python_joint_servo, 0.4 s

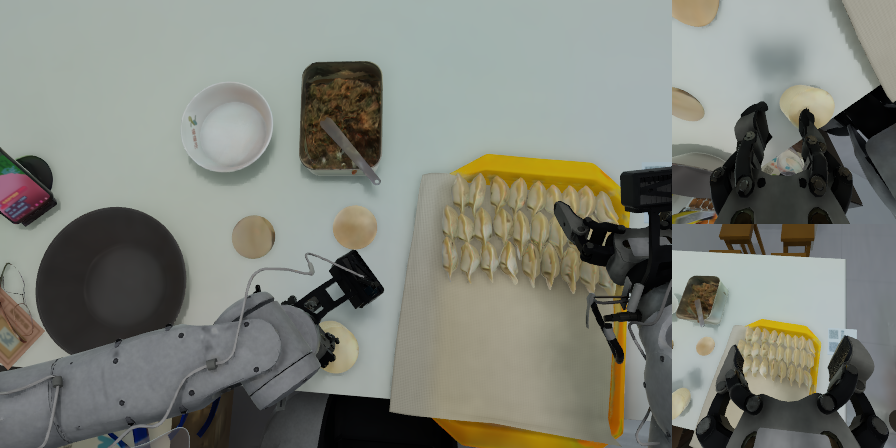R joints -89 -75 90 -127 -73 1 63, 460 -230 211, 82 15 -55, 17 -99 -3, 120. L joints 38 -48 -8 -114 36 21 -71, 283 118 51, 8 -11 -99, -76 -65 1, 40. Camera 305 23 859, 16 10 -98, 7 -99 -9
right.servo_j([-1.554, -1.314, 1.575, -2.218, -1.280, 0.015, 1.092])
right.gripper.move(0.120)
left.servo_j([0.660, -0.832, -0.144, -1.982, 0.626, 0.358, -1.246])
left.gripper.move(0.040)

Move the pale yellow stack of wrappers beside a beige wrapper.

left.gripper.move(0.035)
